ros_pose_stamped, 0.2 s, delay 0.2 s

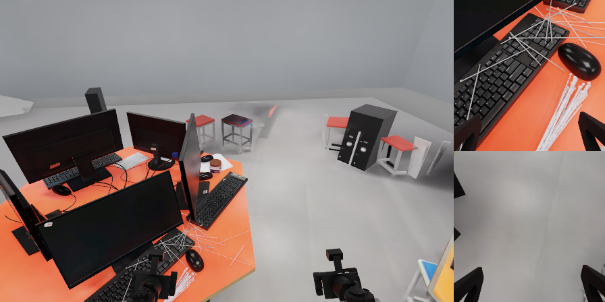R 594 -289 151, 78 -8 -63, 0 -99 13, 89. L 601 293 158, 78 8 -62, 0 -99 -14, 89. Base. Head 0 31. Camera 150 60 900, 87 -1 -50, -2 -100 -1
right_pose: {position: {x: 0.5941, y: -0.2893, z: 0.1511}, orientation: {x: 0.901, y: 0.028, z: 0.429, w: 0.058}}
right_gripper: {position: 0.0895}
left_pose: {position: {x: 0.6015, y: 0.2927, z: 0.1579}, orientation: {x: -0.899, y: 0.032, z: -0.433, w: 0.061}}
left_gripper: {position: 0.0892}
base: {forward: 0.0000, left: 0.0000, turn_left: 0.000}
head: {pan: 0.000, tilt: 0.543}

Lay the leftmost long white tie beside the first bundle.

right_gripper: {position: 0.0893}
left_pose: {position: {x: 0.6016, y: 0.2927, z: 0.1582}, orientation: {x: -0.899, y: 0.032, z: -0.433, w: 0.060}}
base: {forward: 0.0183, left: -0.0076, turn_left: -0.024}
